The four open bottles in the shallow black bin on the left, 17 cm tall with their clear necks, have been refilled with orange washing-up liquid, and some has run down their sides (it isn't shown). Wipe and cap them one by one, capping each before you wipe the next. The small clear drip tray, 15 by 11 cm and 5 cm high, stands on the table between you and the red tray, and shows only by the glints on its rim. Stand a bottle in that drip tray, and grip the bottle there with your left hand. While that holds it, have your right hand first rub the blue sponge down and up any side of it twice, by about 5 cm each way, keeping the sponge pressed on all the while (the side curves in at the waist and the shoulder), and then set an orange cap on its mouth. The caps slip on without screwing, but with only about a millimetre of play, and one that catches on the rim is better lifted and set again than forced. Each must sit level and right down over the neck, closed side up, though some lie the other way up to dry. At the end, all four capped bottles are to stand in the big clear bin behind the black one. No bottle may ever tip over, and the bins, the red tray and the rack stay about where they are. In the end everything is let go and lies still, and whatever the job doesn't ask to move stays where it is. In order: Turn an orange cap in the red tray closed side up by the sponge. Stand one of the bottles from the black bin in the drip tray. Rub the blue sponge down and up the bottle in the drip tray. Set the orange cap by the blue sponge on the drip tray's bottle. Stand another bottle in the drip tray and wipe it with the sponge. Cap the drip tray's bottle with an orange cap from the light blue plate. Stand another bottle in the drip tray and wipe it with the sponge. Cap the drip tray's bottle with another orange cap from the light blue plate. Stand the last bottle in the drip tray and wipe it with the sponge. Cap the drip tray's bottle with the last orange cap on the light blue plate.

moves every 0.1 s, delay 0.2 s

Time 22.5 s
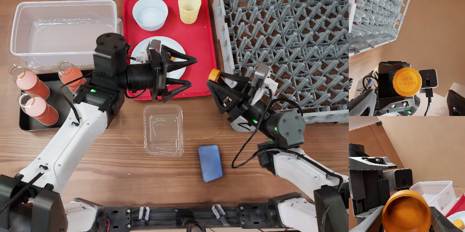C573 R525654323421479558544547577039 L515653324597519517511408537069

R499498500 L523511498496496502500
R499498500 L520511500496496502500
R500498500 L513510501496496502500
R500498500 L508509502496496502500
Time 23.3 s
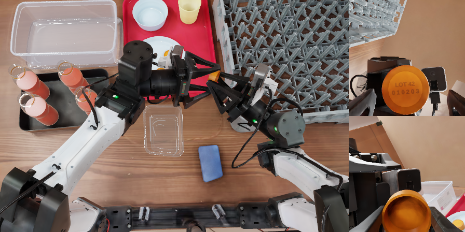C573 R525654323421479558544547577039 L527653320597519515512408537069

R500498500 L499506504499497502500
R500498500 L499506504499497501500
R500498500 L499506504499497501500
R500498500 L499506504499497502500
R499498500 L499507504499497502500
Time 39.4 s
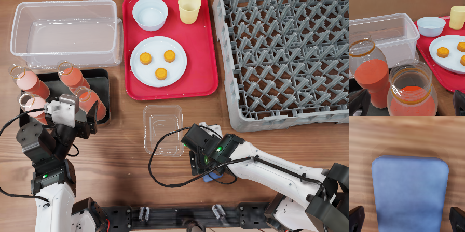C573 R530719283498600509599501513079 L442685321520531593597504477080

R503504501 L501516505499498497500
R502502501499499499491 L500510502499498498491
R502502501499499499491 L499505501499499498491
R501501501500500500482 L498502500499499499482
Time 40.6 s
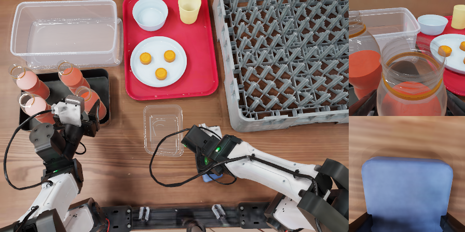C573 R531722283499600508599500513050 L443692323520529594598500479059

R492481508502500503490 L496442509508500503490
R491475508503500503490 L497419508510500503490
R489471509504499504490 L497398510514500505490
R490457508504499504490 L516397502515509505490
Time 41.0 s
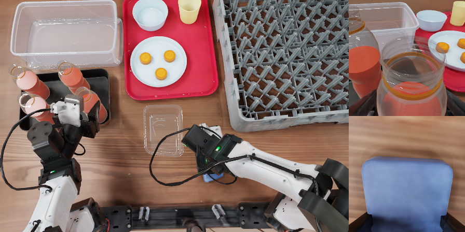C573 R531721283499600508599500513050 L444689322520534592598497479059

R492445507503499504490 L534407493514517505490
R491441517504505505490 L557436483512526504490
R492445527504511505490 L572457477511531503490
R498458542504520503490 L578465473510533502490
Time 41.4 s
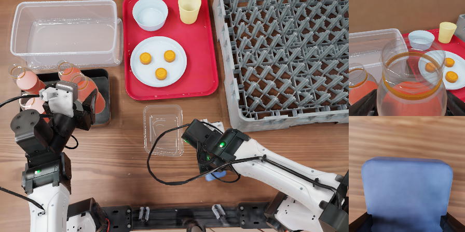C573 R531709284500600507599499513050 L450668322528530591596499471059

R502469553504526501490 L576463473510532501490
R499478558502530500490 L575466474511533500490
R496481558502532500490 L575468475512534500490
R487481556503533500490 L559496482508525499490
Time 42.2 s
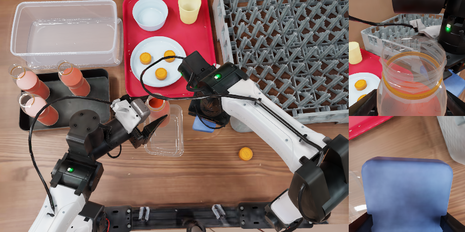C573 R526693314502600507592501462050 L495669308577525559560503420059

R471499520502529498490 L499540501
R480503506501522498490 L499525501501501499490
R485502502502516499490 L499516501
R492498500503510499490 L499510500500501500490
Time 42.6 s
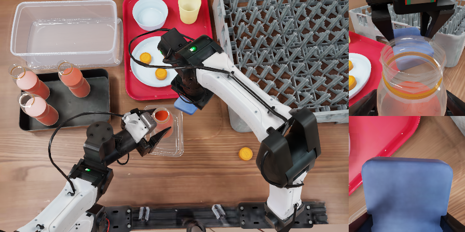C573 R517692324505600505577499436050 L496688307577527558560501420059

R494495502503506499490 L499507499499501500490
R494495502503503499490 L495523493492499504490
R494495502503501499490 L490539487486497507490
R495496502 L490538488487497507490
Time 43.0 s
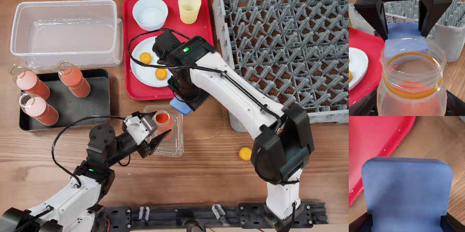C573 R515693324506600504570499428050 L496692306577527558560501420059

R495496502 L491535488488498506490
R495496501 L491534488488498506490
R495496501 L491533488488498506490
R495496501 L491532488489498506490
R495496501 L491533488489498506490
R495496501 L491533488488498506490
R495496501 L491533488489498506490
R495496501 L491532488489498506490
R496496502 L491532488489498506490
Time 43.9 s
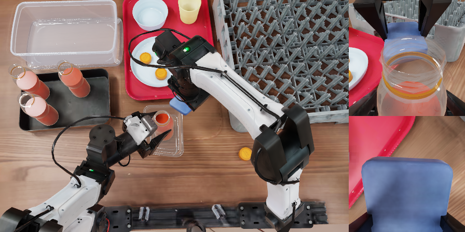C573 R515693324506600504569499428050 L496692306577527558560501420059

R499498502 L491532488489498506490
L491533488488498506490
L491533488488498506490
L492533488488498506490
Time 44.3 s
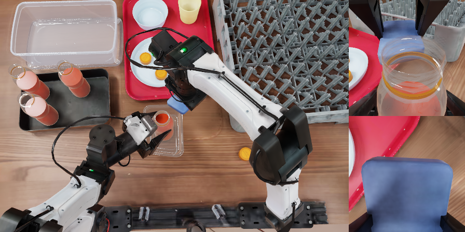C573 R514692324506600507569501428050 L496692306577527558560501420059

L492533488489498506490
L492532488489498506490
L491532489489498506490
L491532489489498506490
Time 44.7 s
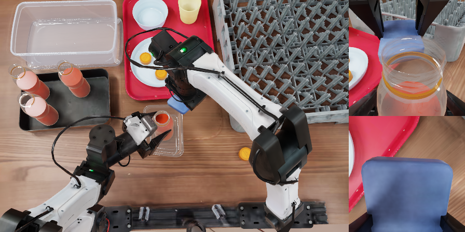C573 R514692324506600507569500428050 L496692306577527558560501420059

R488497488496499504490 L492532488489498506490
R476495477492498508490 L492532488489498506490
R471494473492498508490 L492532488489498506490
R471495475494499507490 L491532489489498506490
R484514481495501504490 L491532489489498506490
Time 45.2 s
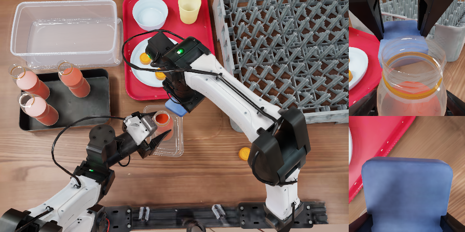C573 R511691321505600504570499429050 L496692306577527558560501420059

R489531482495500504490 L492532489489498506490
R491544479493499503490 L492532489489498506490
R492546474491498503490 L492532489489498506490
R491541474491498503490 L492532489489498506490
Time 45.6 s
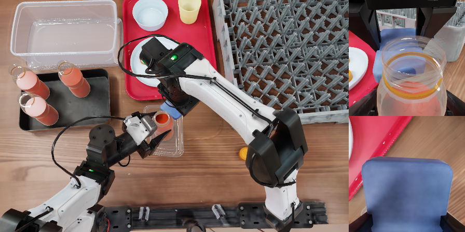C573 R509695320505600506569501428050 L496692306577527558560501420059

R491540473490497503490 L492532489489498506490
R491531475490497503490 L492532489489498506490
R492523475490497503490 L492532489489498506490
R491495483492497505490 L492532489489498506490
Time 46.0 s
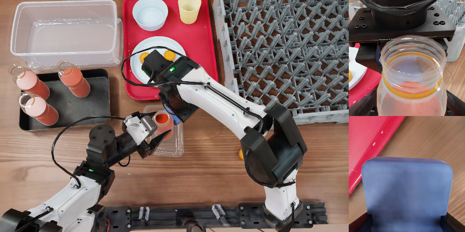C573 R509705320505600506569501427050 L496692306577527558560501420059

R491472488494497506490 L492532489489498506490
R489460491495496507490 L491532489489498506490
R487455493496496509490 L491532489489498506490
R484457491496496510490 L492532489489498506490
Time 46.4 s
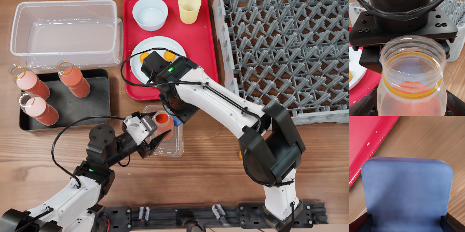C573 R510704319508600505568498427050 L496692306577527558560501420059

R483460490495496511490 L492532489489498506490
R484472489495497510490 L492532489489498506490
R485483489495497510490 L492532489489498506490
R489508487495497508490 L492532489489498506490
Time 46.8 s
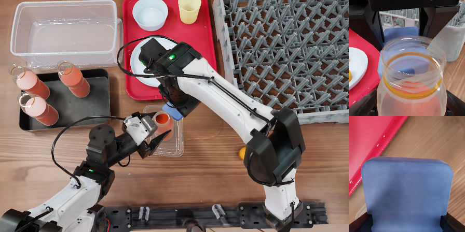C573 R510692320508600504569498427050 L496692306577527558560501420059

R493527486494497506490 L491532489489498506490
R495541481493497504490 L491532489489498506490
R494548476491497503490 L492532489489498506490
R493543474491497503490 L492532489489498506490
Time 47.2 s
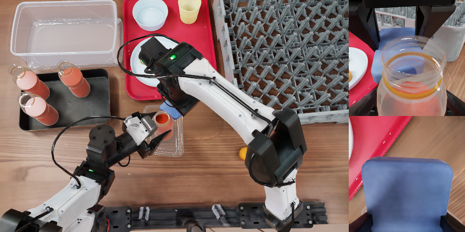C573 R509695320505600506569501427050 L496692306577527558560501420059

R492540473490498503490 L492532489489498506490
R491529475491498503490 L492532489489498506490
R492522476491498503490 L491532489489498506490
R491495483493497505490 L491532489489498506490
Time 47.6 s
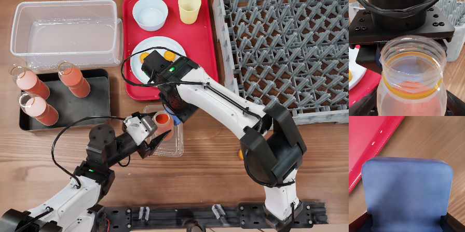C573 R509706319505600506569501427050 L496692306577527558560501420059

R491472489494497506490 L492532489489498506490
R490460491495496507490 L492532489489498506490
R487455494496496509490 L492532489489498506490
R484457492496496510490 L491532490489498506490
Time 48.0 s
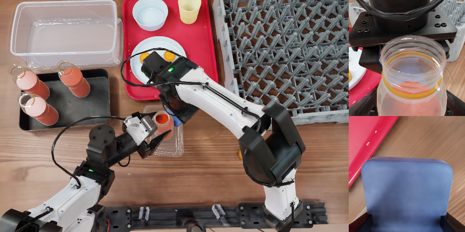C573 R510704319508600504568498427050 L496692306577527558560501420059

R483460490496496510490 L491532490489498506490
R484472489496496510490 L491532490489498506490
R485483489496497509490 L491532490489498506490
R501495498497497505490 L491532489489498506490
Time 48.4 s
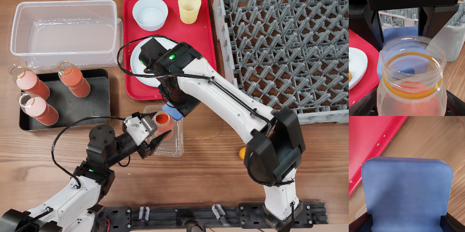C573 R510692320508600504569498427050 L496692306577527557560501420059

R516501508499498501490 L492532489489498506490
R529504506501493499490 L491532490489498506490
R541506501502488498490 L491532490489497506490
R537506475502476499490 L491532489489498506490
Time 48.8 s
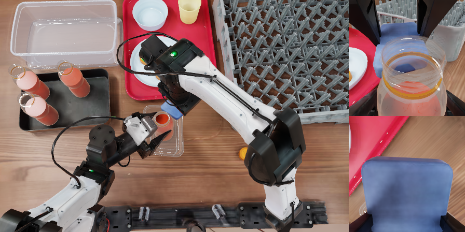C573 R510691320506600503570498428050 L496692306577527557560501420059

R528502454502466501490 L491532490489498506490
R524503441502460502490 L491532489489498506490
R522507438501457502490 L491532490489498506490
R520507446501462501490 L491532490489498506490
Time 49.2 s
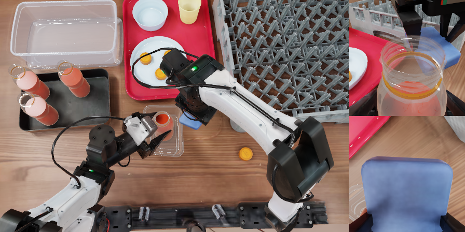C573 R521696312507600505583496444050 L496692306577527557560501420059

R517505456501467501490 L491532489489498506490
R509502470501476502490 L491532490489498506490
R505500480501483502490 L491532489489498506490
R502500490501490503490 L491532489489498506490
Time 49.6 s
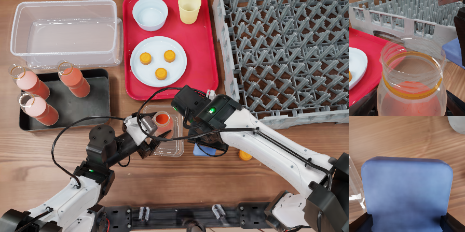C573 R527698295505600507597497477050 L496692306577527557560501420059

R502501493501494502490 L491532490489498505490
R502501495500496502490 L491532490489498506490
R501500495500497502490 L491532489489498506490
R502500496500497502490 L492532489489498506490
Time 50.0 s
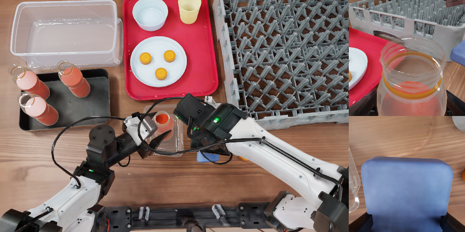C573 R528698293504600508599498486050 L496692306577527557560501420059

R501500496500497502490 L492532490489498506490
R501500496500497502490 L491532490489498506490
R501500496500498502490 L491532490489498506490
R501500496500498502490 L491532490489498506490
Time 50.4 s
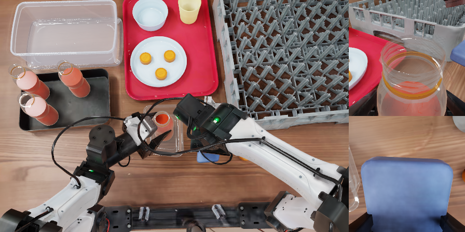C573 R528698292504600508599498487050 L496692306577527557560501420059

R501500496500498502490 L492532490489498506490
R501500496500498502490 L492532490489498506490
R502500496500498502490 L491532490489498506490
R501500496500498502490 L491532489489498506490
R501500496 L492532490489498506490
R501500497 L491532490489498506490
R501500497 L491532490489498506490
R501500497 L491532490489498506490
R501500497 L492532490489498506490
R501500497 L492532490489498506490
R500500497 L491532489489498506490
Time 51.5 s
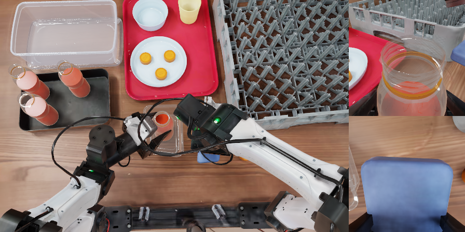C573 R528698292503600508599498488050 L496692306577527557560501420059

R500501498 L491532490489498506490
R499501498 L491532490489498506490
L492532490489498506490
L491532490489498506490
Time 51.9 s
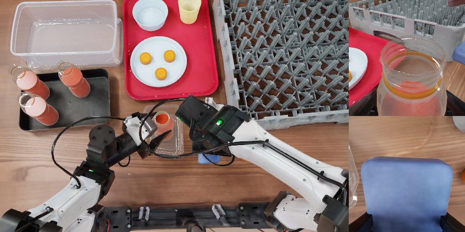C573 R529698292503600509599498489050 L496692306577527557560501420059

L491532490489498506490
R503511487500493501490 L491532490489498506490
R508521475500486501490 L492532489489498506490
R511538471498484499490 L491532490489498506490
R509549476498486498490 L491532490489498506490
R506549485497492497490 L491532490489498506490
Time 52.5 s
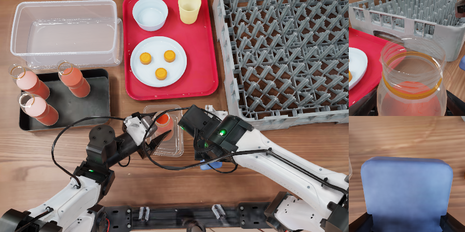C573 R530703287500599510600500497050 L496692306577527557560501420059

R506544490497496497490 L492532490489498506490
R504533495497499497490 L492532490489498506490
R505525494497499497490 L491532490489498506490
R503514496497500497529 L491532490489498506490
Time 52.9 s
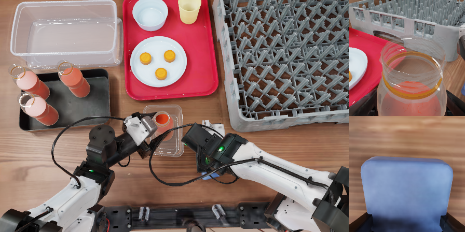C573 R531717284498599510600501505050 L496692306577527557560501420059

R503509496498500497529 L492532490489498506490
R502506497498500498517 L492532490489498506490
R502505498 L491532490489498506490
R502505498 L491532490489498506490
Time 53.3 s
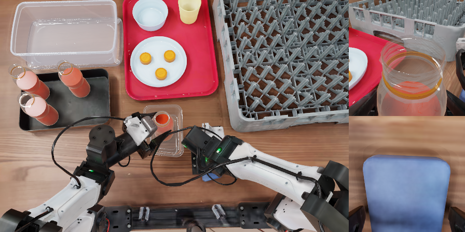C573 R531721283499600510600500505077 L496692306577527557560501420059

R502505498 L491532490489498506490
R498495502499500500500 L492532490489498506490
R493485507501500501500 L491532489489498506490
R493477508 L491532490489498506490
R492469510502501503500 L492532490489498506490
R501458510503499503500 L492532490489498506490
R508450509503496503500 L491532490489498506490
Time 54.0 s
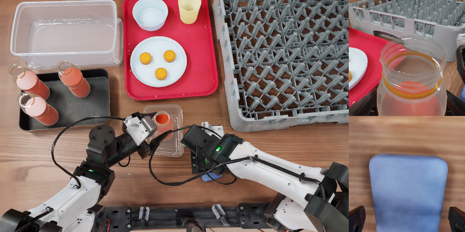C573 R531717283500600509600500506077 L496692306577527557560501420059

R519463509505486505491 L491532490489498506490
R526481508506475506491 L491532490489498506490
R535494503506466504488 L492532490489498506490
R540501499505461501493 L492532490489498506490
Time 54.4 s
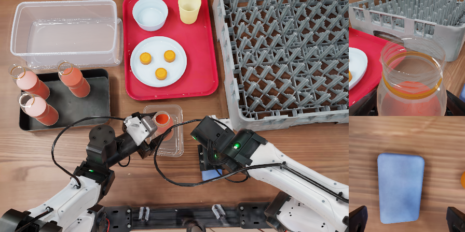C573 R534705285496599512600503509073 L496692306577527557560501420059

R538500499506458502500 L491532489489498506490
R537500498505456503500 L491532490489498506490
R534500496505454504500 L491532490489498506490
R529500497506452506500 L492532490489498506490
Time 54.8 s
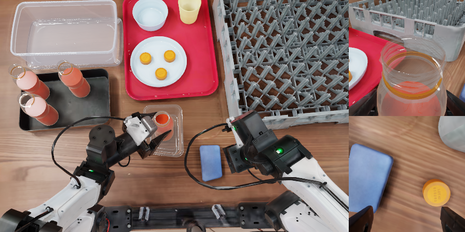C573 R548703287487597519593505537062 L496692306577527557560501420059

R520505499507450507500 L491532490489498506490
R513511501509449509500 L491532490489498506490
R501516499508452509500 L492532490489498506490
R493519498507457509500 L492532489489498506490
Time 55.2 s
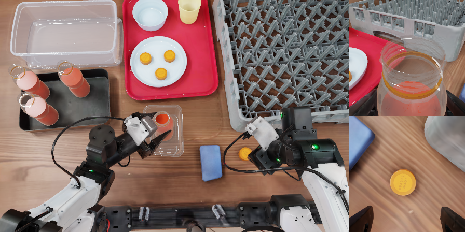C573 R562703288476595518571504571062 L496692306577527557560501420059

R489514499507467508500 L491532490489498506490
R491509499507477506500 L491532490489498506490
R493505499504486505500 L491532490489498506490
R495503499501493504500 L492532490489498506490
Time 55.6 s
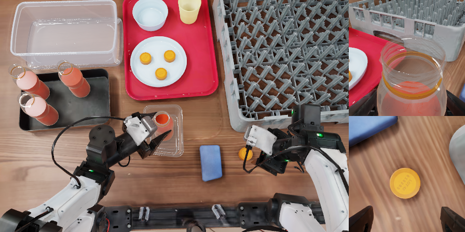C573 R562709288465593511538503593062 L496692306577527557560501420059

R496501499500497504500 L491532490489498506490
R497501499499499504500 L491532490489498506490
R498501499498500504500 L491532490489498506490
R498501499498501503500 L492532489489498506490
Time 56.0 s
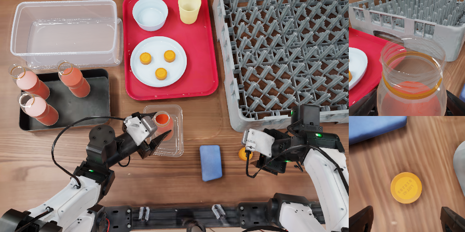C573 R561710288463592512529499596062 L496692306577527557560501420059

R498501499498501503500 L492532489489498506490
R498501499498501503500 L491532490489498506490
R498501499498501503500 L491532490489498506490
R498501499498502503500 L492532490489498506490
R498501499498502503500 L492532490489498506490
R498501499498501503500 L491532490489498506490
R498501499498501503500 L491532490489498506490
R498501499498502503500 L492532490489498506490
R498501499498502503500 L492532489489498506490
R498501499498502503500 L491532490489498506490
R498501499498502503500 L491532490489498506490
R498501499498502503500 L492532490489498506490
R498501499498501503500 L492532490489498506490
R498501499 L491532490489498506490
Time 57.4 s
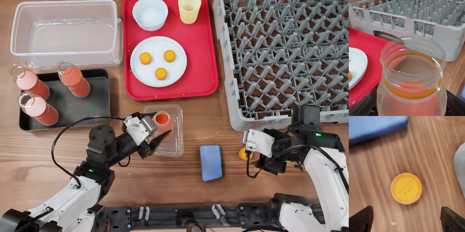C573 R561710288462592511528500596062 L496692306577527557560501420059

L491532490489498506490
L491532490489498506490
L491532490489498506490
L492532490489498506490
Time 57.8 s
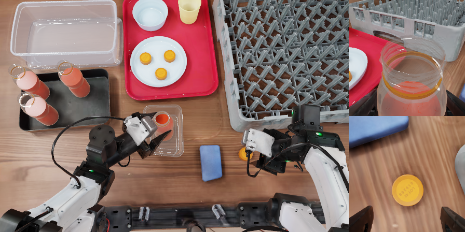C573 R561710288461591511528501596062 L496692306577527557560501420059

R498507499499501500500 L492532489489498506490
R496512500498501499500 L491532490489498506490
R495520500498501498500 L491532490489498506490
R495525500498501497500 L492532490489498506490
R495525498497501496500 L491532490489498506490
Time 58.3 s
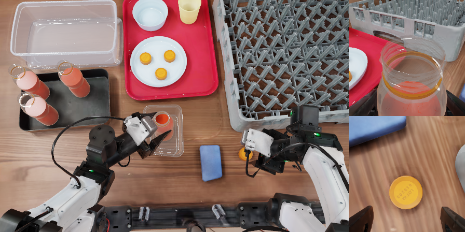C573 R561712289461591511529501596062 L496692306577527557560501420059

R496522497496501496500 L491532490489498506490
R498516498497501497500 L492532490489498506490
R500511498498501497500 L492532490489498506490
R500506498499500497495 L491532490489498506490
